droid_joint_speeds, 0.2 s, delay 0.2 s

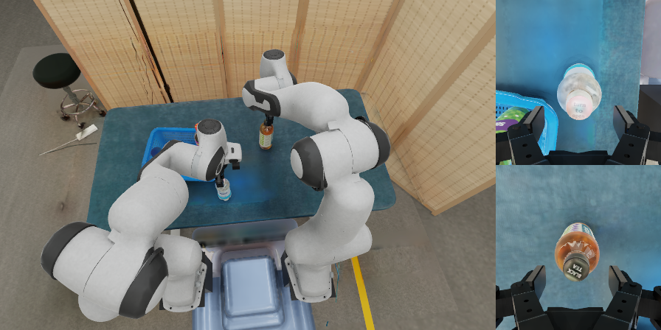R joints 5 9 7 -117 -1 126 58, 566 -134 224, 0 1 -100, -100 1 0, 60. L joints -11 -28 -20 -160 -12 132 24, 308 77 198, 0 1 -100, -100 -2 0, 64. Camera -174 -16 1162, 48 -2 -88, -6 -100 -2

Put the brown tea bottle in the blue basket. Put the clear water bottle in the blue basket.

[0.01, 0.01, -0.01, 0.00, 0.00, 0.01, 0.00, 0.30, 0.00, 0.01, 0.02, -0.02, 0.01, 0.02, 0.01, 0.25]
